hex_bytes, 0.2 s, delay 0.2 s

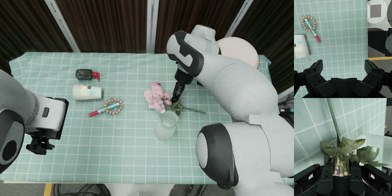R 126 851 301, -29 74 -61, -23 -67 -70, 25. L -261 602 122, 1 100 -3, -9 -3 -100, 85. Camera 896, 1 94 35, 100 -1 0

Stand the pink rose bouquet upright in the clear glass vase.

7D095B67C7E371175FFF1800800800800800800000
